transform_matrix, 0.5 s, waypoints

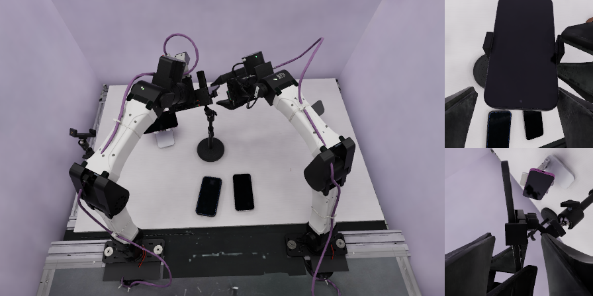R 430 6 298, 54 53 -65, -62 -27 -74, 52. L 395 75 295, 67 -34 -66, -10 -92 38, 87. Camera -185 7 963, 52 -1 -85, -3 -100 -1
right matrix: 0.572 -0.617 0.541 0.430 -0.800 -0.274 0.533 0.006 -0.180 -0.738 -0.651 0.298; gripper: 0.052
left matrix: 0.737 -0.100 0.669 0.395 0.186 -0.921 -0.342 0.075 0.650 0.376 -0.660 0.295; gripper: 0.087

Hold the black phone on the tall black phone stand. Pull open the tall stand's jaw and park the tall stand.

right matrix: 0.566 -0.610 0.554 0.435 -0.805 -0.265 0.531 0.007 -0.177 -0.747 -0.641 0.295
left matrix: 0.716 -0.117 0.688 0.408 0.191 -0.915 -0.355 0.071 0.671 0.386 -0.633 0.303
